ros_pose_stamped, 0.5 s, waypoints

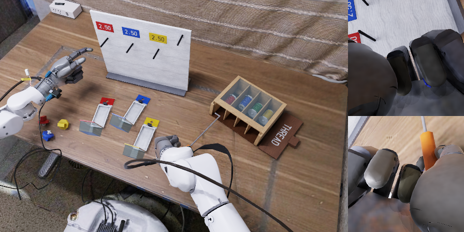R 471 -225 52, 54 -43 -73, -31 -90 30, 19, tips -12 -153 232, -9 -175 232, 4 -138 136, 28 -137 128, 37 -151 114. L 664 208 173, 40 -90 16, 84 29 -47, 95, tips -67 117 222, -70 226 219, -24 140 125, -1 144 121, 16 150 113. Camera 84 -330 901, 52 18 -84, 33 -94 0
right_pose: {position: {x: 0.4715, y: -0.2252, z: 0.0516}, orientation: {x: 0.923, y: -0.102, z: 0.313, w: 0.197}}
right_gripper: {position: 0.0185}
right_thumb: {thumb_x: -0.0119, thumb_y: -0.1531, thumb_z: 0.2323}
right_index: {index_x: -0.0087, index_y: -0.1752, index_z: 0.2320}
right_middle: {middle_x: 0.0036, middle_y: -0.1384, middle_z: 0.1359}
right_ring: {ring_x: 0.0283, ring_y: -0.1367, ring_z: 0.1277}
right_little: {little_x: 0.0365, little_y: -0.1509, little_z: 0.1139}
left_pose: {position: {x: 0.6638, y: 0.2084, z: 0.1731}, orientation: {x: 0.210, y: 0.612, z: -0.558, w: 0.519}}
left_gripper: {position: 0.0950}
left_thumb: {thumb_x: -0.0675, thumb_y: 0.1173, thumb_z: 0.2216}
left_index: {index_x: -0.0700, index_y: 0.2264, index_z: 0.2192}
left_middle: {middle_x: -0.0243, middle_y: 0.1405, middle_z: 0.1246}
left_ring: {ring_x: -0.0007, ring_y: 0.1441, ring_z: 0.1212}
left_little: {little_x: 0.0161, little_y: 0.1504, little_z: 0.1132}

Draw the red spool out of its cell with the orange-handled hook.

right_pose: {position: {x: 0.4660, y: -0.2254, z: 0.0524}, orientation: {x: 0.923, y: -0.102, z: 0.313, w: 0.198}}
right_gripper: {position: 0.0000}
right_thumb: {thumb_x: -0.0119, thumb_y: -0.1530, thumb_z: 0.2324}
